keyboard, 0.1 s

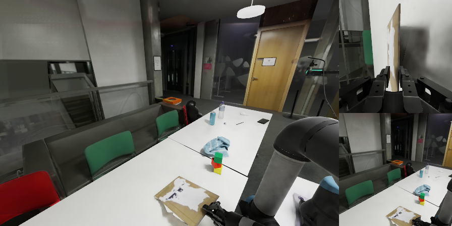R 161 617 369, -59 45 67, 30 89 -34, 18. Camera 720, -1 36 93, 100 2 0

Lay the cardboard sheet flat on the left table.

> a1 f6 w1 k1 l1
